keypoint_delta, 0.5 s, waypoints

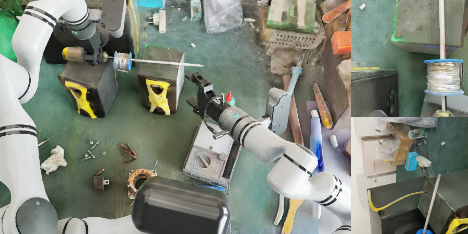R 39 838 488, -53 42 73, 5 88 -47, 63. L -202 900 629, 5 99 16, -9 16 -98, 24. Camera 1106, 0 89 45, 100 0 0

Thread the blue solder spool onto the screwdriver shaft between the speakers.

R500500500500496502500504498 L500513500499497523494505476
